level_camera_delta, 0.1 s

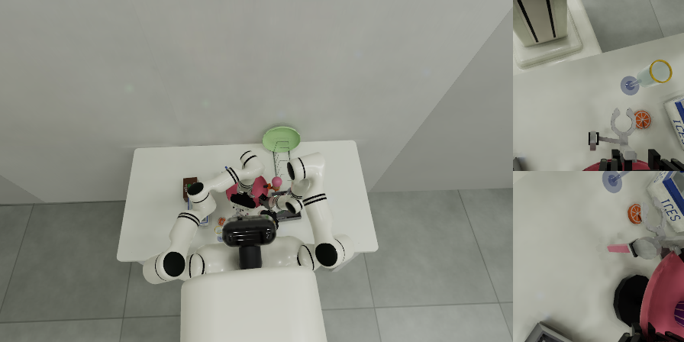R 11 1322 524, -38 86 34, -63 -51 59, 6. L -90 1268 487, -19 97 -12, -95 -15 27, 35. Camera 1438, -1 89 46, 100 1 0

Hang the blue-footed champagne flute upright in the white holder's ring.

R500500500500500500494 L498516498500500500499
